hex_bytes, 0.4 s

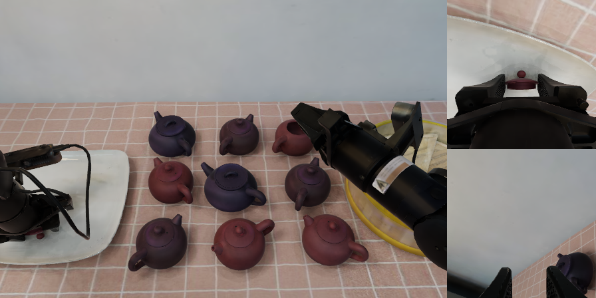R 108 340 378, -54 6 84, 45 86 23, 21. L -313 529 323, -10 96 26, -94 -1 -33, 45. Camera 554, -1 73 69, 100 1 0

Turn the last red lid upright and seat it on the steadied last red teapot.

800800800800800800CB47E07F27A081B7BA807995
